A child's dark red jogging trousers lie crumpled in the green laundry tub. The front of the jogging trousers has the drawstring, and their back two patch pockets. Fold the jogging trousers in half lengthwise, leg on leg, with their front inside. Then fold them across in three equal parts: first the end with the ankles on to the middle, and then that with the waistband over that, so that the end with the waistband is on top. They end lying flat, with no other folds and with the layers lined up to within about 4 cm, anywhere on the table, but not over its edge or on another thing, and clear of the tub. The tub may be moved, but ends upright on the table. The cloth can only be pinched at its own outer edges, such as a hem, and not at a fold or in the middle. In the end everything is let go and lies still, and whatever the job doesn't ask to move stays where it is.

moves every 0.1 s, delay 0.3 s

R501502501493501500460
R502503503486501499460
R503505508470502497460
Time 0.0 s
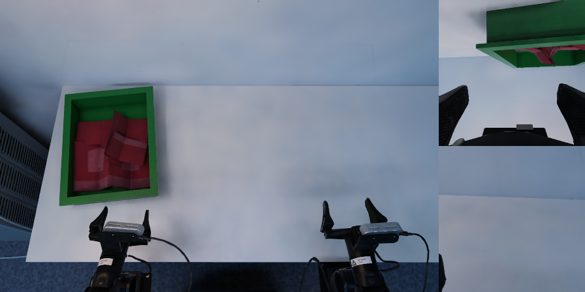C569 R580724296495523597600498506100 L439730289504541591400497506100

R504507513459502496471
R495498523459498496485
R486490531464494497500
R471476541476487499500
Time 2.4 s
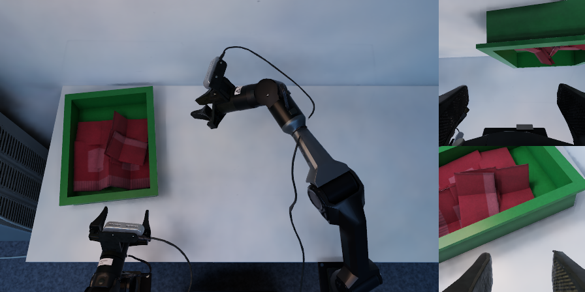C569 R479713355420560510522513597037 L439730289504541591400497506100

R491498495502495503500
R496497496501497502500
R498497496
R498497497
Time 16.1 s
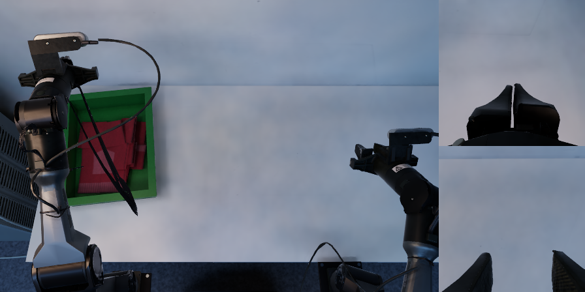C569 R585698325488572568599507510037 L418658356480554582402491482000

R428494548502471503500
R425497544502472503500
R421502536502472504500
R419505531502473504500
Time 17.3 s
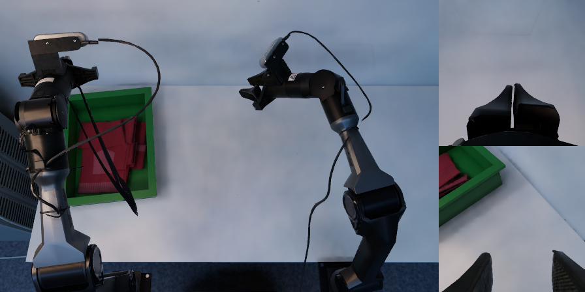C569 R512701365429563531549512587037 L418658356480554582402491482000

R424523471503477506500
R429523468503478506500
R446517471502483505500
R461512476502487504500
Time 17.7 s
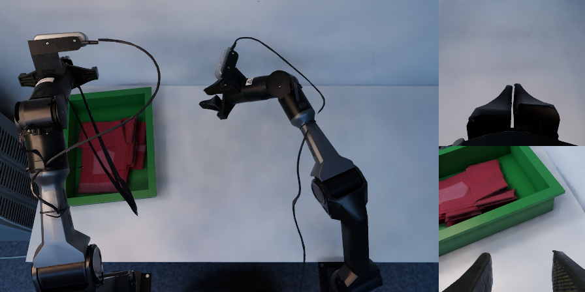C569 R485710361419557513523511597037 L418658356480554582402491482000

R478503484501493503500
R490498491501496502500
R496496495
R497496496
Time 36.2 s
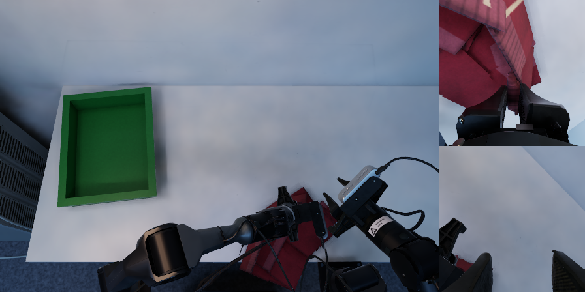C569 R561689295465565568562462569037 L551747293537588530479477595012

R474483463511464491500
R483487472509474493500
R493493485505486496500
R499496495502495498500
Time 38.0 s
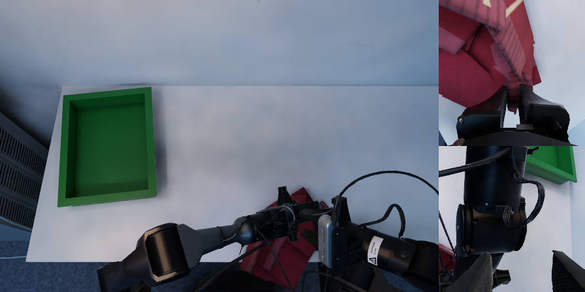C569 R541678277435564541493441581037 L551747293537588529479477595012

R511514514470537518500 L490492511497497497490
R511515515468541521500 L490490512497498497490
R512515515468542523500 L491489512498498497490
R512513515469542525500 L491489512498498497490
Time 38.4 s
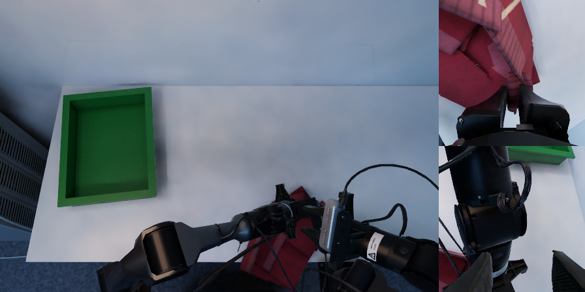C569 R543680280439566544518458589037 L550746295538588529477479595012

R513510516471542527500 L491489512498498496490
R513509515472542528500 L491488512499498496490
R513509515474542529500 L490486514499498496490
R514509515475542530500 L490484515500498496490
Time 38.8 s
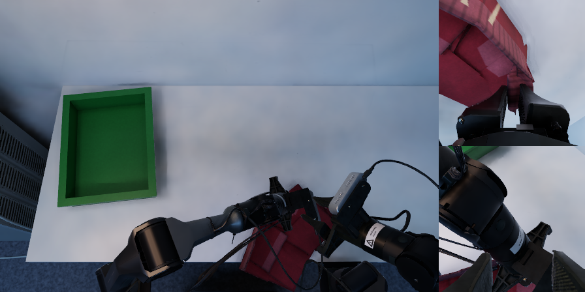C569 R547685284445568549566499575037 L546744299539588527473483595012

R516510516476543531500 L488475521501496495490
R517511516477542532500 L487468527502495494490
R518514516478542533500 L483459533504493494490
R518516515479541533500 L480453537505492495490
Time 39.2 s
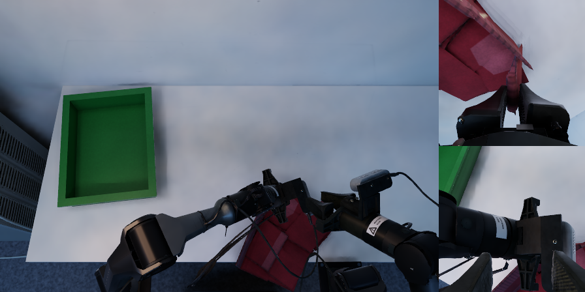C569 R551688289449567554586541530037 L543741304542587526470486594012

R519516513480541534500 L477449538505491495490
R520515513481541535500 L475447538506491495490
R522513514484542536500 L472447536506492495490
R523512513485542537500 L470447534506492496490
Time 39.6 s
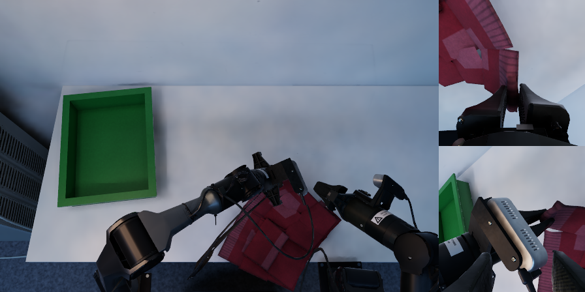C569 R555692295453565560567571476037 L537730315544584533461485591012

R523510512488538535500 L470445533508493496490
R522508511491535532500 L471443532509493497490
R515506507494524523500 L477435535513496499490
R509505504496516515500 L480428538516498501490
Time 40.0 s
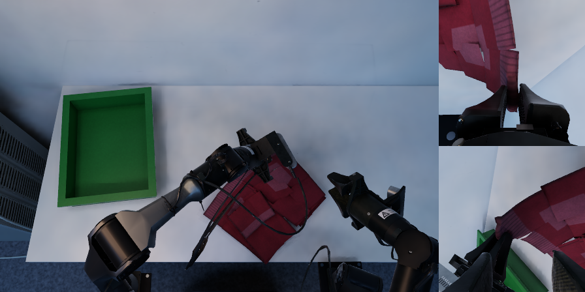C569 R561695300459560569515578440037 L528714327544579542451482585012

R504502501499508507500 L480422538519499503490
R502502500500504504500 L479421538520499504490
R502502500 L473423534520498506490
R500502499 L468424531520496507490
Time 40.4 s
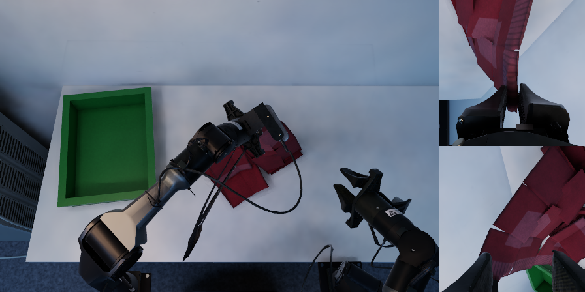C569 R566696303464557574479572434037 L521693339544571555446472580012

R499503498 L465425527521495507490
R498503498 L463426524523494506490
R499502498 L468427521527493505490
R499501499 L473426520530493503490
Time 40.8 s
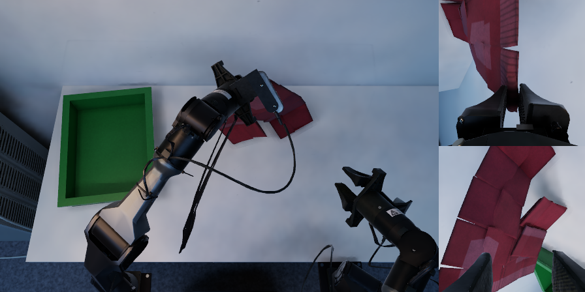C569 R567696304465556575475572435037 L513668351539559570447452570012

L479427517532494502490
L484427513533495502490
L488440508527496502490
L491452504521497501490
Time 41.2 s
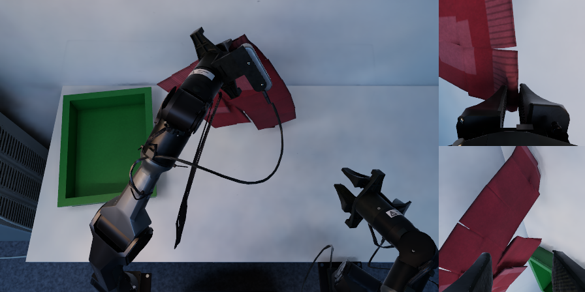C569 R567697304465556575475572435037 L503645358531538587446432550012

L494471501513498500490
L497483500507499500490
L498490499504499500490
L498491498
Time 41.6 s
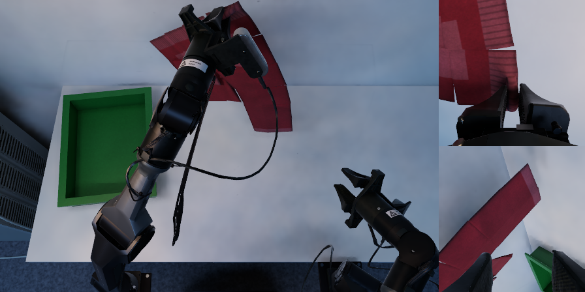C569 R566697304465556575475572435037 L500629361527515595447420528012

L498493498
L499493498
L499494498
L500495498
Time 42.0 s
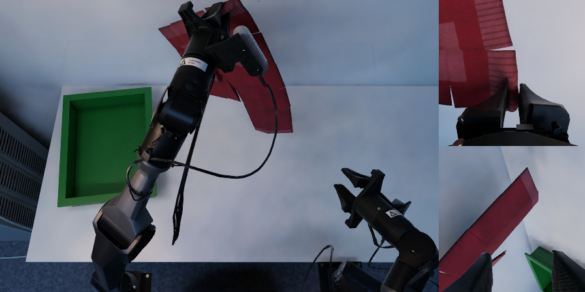C569 R566697304465556575475572435037 L499627362527512596447419525012

L501497498
L501497498
L501497499
L500498499
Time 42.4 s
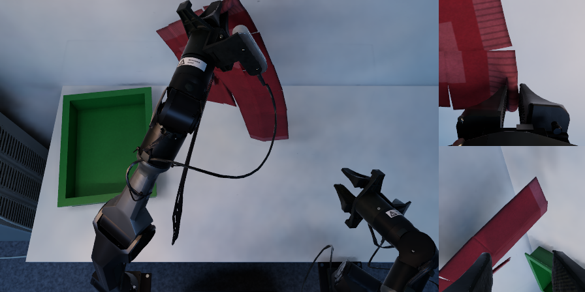C569 R566697304465556575475572435037 L499626362526511596447419524012

hold
hold
hold
hold
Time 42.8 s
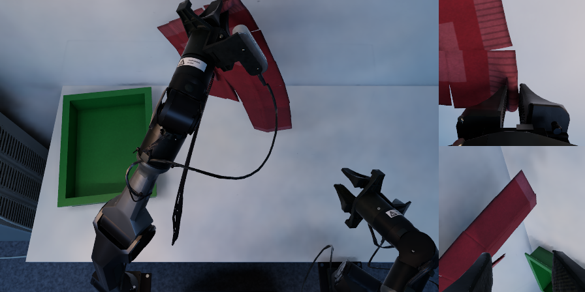C569 R566697304465556575475572435037 L499625361526510596446419523012

hold
hold
hold
hold
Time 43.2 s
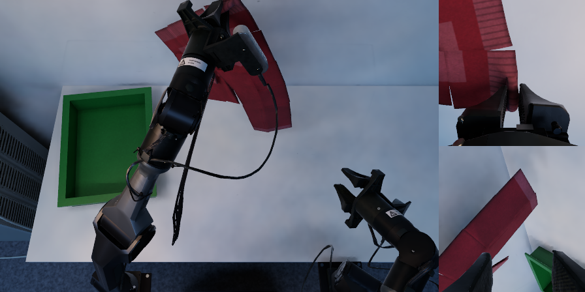C569 R566697304465556575475572435037 L499626362526511596447419524012

hold
hold
hold
hold
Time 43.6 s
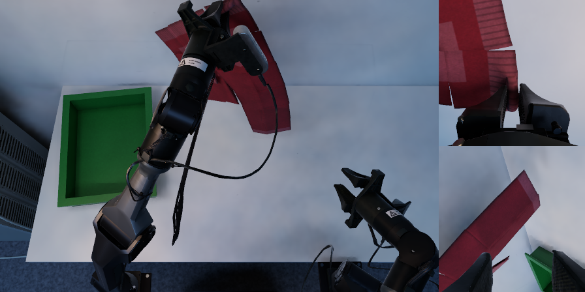C569 R566697304465556575475572435037 L499626362526511596447419524012

hold
hold
hold
hold
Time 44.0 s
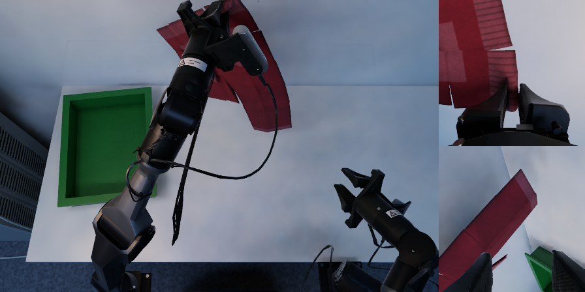C569 R566697304465556575475572435037 L499626361526511596447419524012

hold
hold
hold
hold
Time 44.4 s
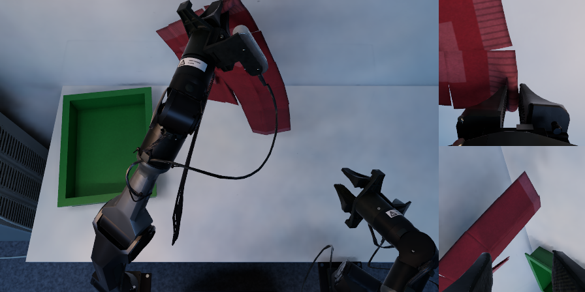C569 R567697304465556575475572435037 L499626361526511596447419524012

hold
hold
hold
hold
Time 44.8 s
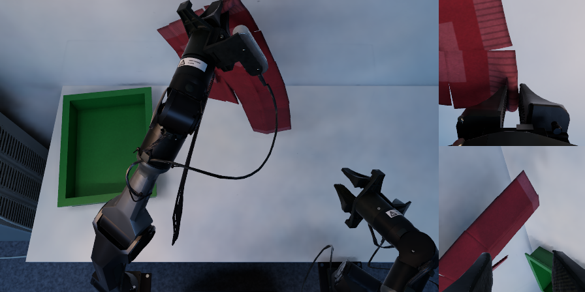C569 R567697304465556575475572435037 L499626361526511596447419524012

hold
hold
hold
hold
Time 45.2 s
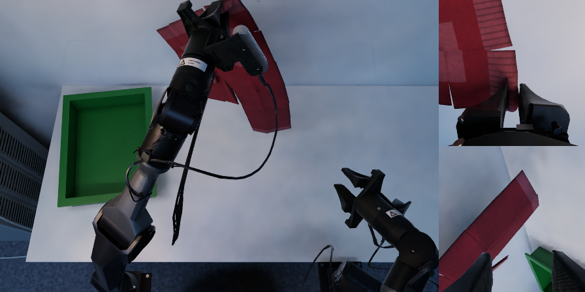C569 R567697304465556575475572435037 L499626361526511596447419524012

hold
hold
hold
hold
hold
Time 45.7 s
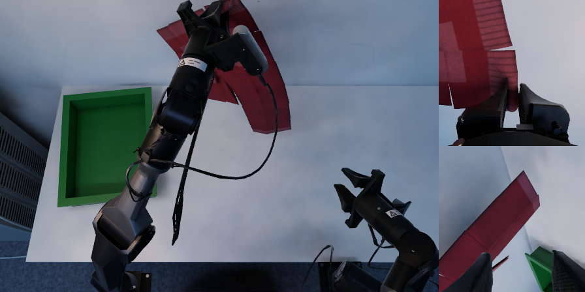C569 R567697304465556575475572435037 L499626361526511596447419524012

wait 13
L500506500497501500490
L500512500494501500490
L499526499487501500490
L498540498480501501490
L497547490476503502490
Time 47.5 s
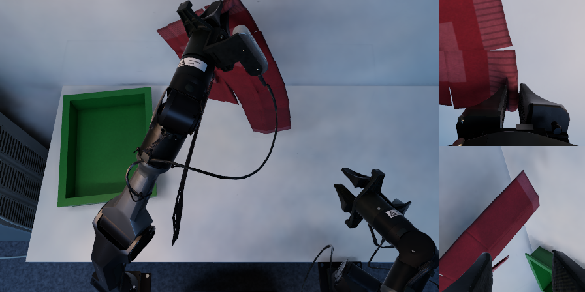C569 R567697304465556575475572435037 L499626361527511596446419524012

L497548483475505502490
L497542468477508502490
L496534456479510502490
L498532448482512502490
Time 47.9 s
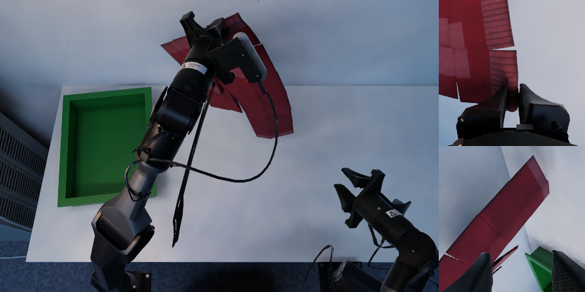C569 R567697304465556575475572435037 L500637359529530591447426541012

L500534444484513502490
L503545444485513502490
L508552445486513502490
L514558450487513502490
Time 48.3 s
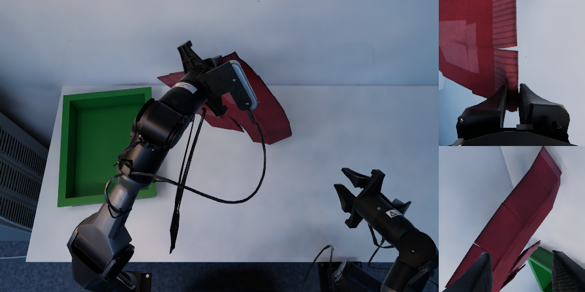C569 R567697304465556575475572435037 L498648344537550578453437562012

L517562454488512502490
L521566459489511502490
L525570463489510502490
L524571464489508501490
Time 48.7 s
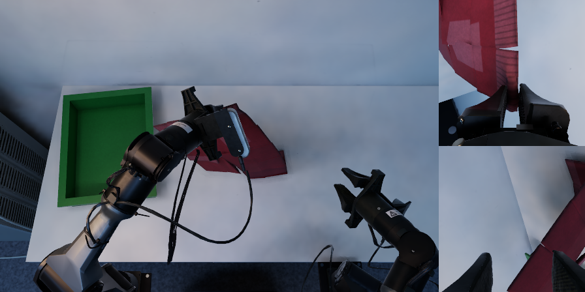C569 R567697304465556575475572435037 L500665326545563564464448577012

L522572463489507501490
L520571461489507502490
L519570460488507503490
L524567463488507506490
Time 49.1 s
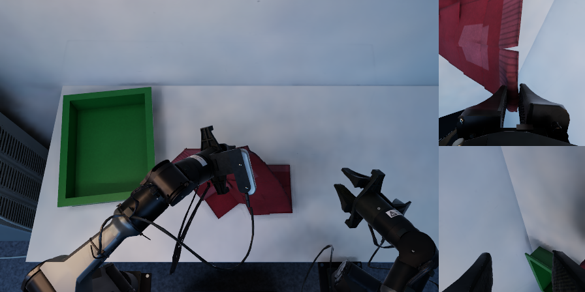C569 R567697304465556575475572435037 L507689313549571550475456586012

L530567467487507508490
L535569469487507510490
L536570469487507511490
L536566471489505511490
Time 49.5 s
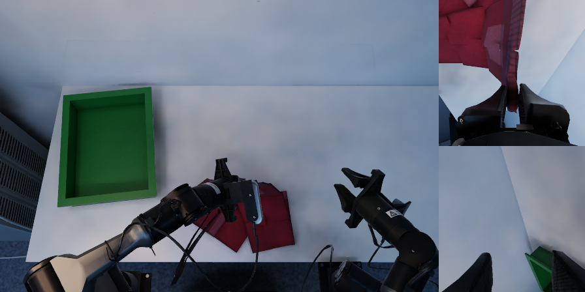C569 R567697304465556575475572435037 L514710300550578538484466593012

L536561474491503511490
L536550481494501509490
L534544486497499509490
L523537490498498508490
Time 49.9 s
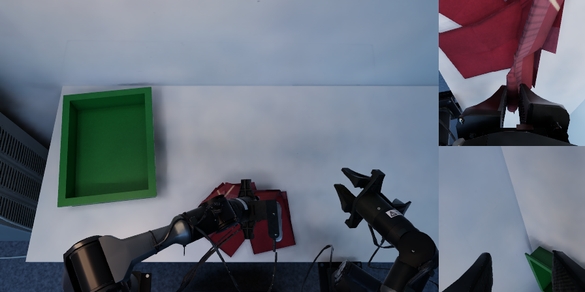C569 R567697304465556575475572435037 L526731291544587524495476597012

L514530493499498507490
L505520497500499505490
L501512499500500504490
L498508500499500503490
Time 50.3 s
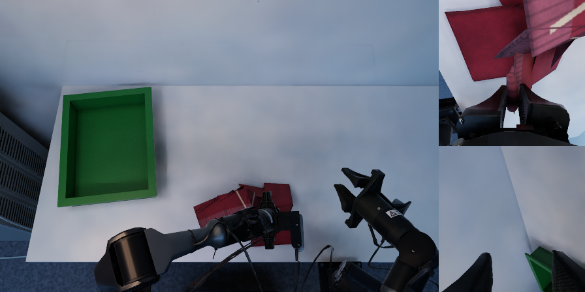C569 R567697304465556575475572435037 L538743286538590521496479598012

L498508500499500503490
L497508500499500503490
L497508500499500503490
L496507500499500503490
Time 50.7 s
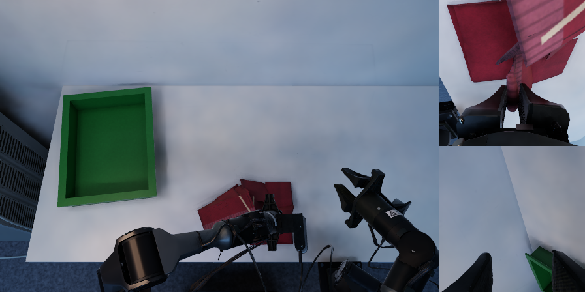C569 R567697304465556575475572435037 L539745286537590522496478597012

L496507499499500503490
L496506499499500503490
L495506499499500503490
L495505499
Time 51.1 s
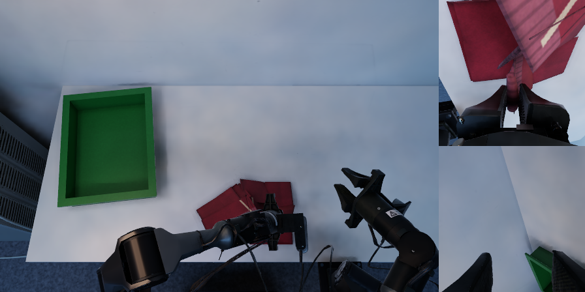C569 R567697304465556575475572435037 L540745286537590522496478597012

L496505499
L497504500
L497504500
L498503500
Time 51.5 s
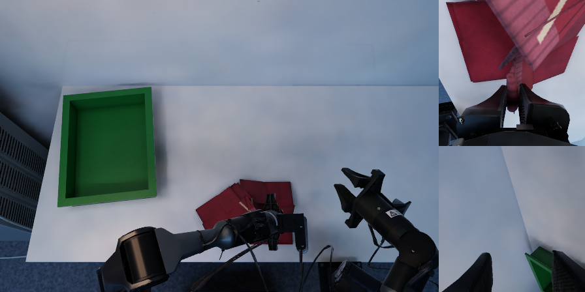C569 R567697304465556575475572435037 L540745286537590522497478597012

L498503499
L498503499
L499502499
L499502499
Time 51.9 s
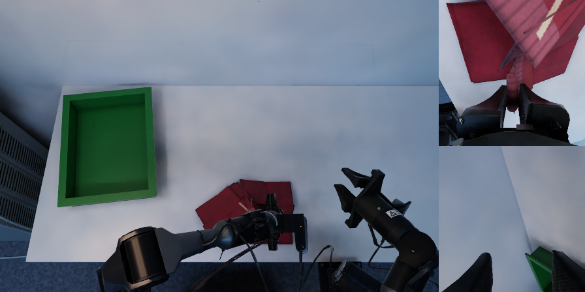C569 R567697304465556575475572435037 L540746286536591522497478597012

L499502500
L499502500
L499502499
L499502499
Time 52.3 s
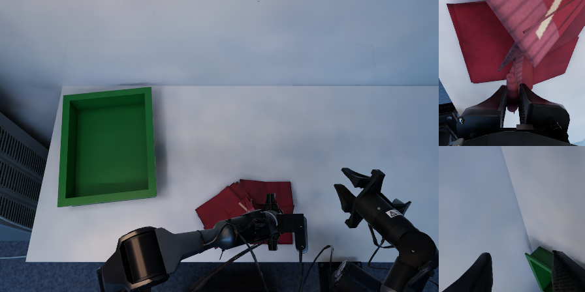C569 R567697304465556575475572435037 L540746286536591522497478597012

hold
hold
hold
hold
